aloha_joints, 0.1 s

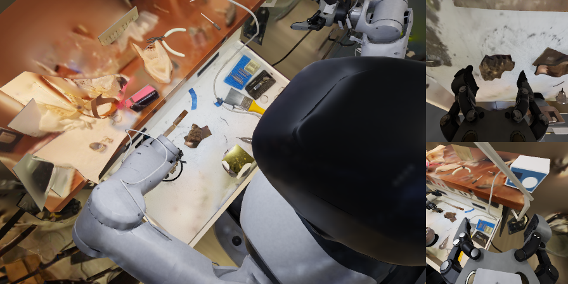R joints -95 -70 149 -119 -14 -49 72, 357 -441 349, 89 37 -25, 39 -92 4, 121. L joints 162 80 -118 -90 -79 25 -13, 363 143 35, 0 -1 -100, 0 -100 1, 88. Camera 177 117 1073, 12 -13 -98, -74 -68 0
[2.829, 1.404, -2.060, -1.577, -1.381, 0.439, -0.231, 0.73, -1.654, -1.222, 2.593, -2.085, -0.250, -0.852, 1.258, 1.00]

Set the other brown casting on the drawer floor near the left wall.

[2.789, 1.397, -2.057, -1.612, -1.389, 0.443, -0.234, 0.73, -1.654, -1.222, 2.593, -2.085, -0.250, -0.852, 1.258, 1.00]
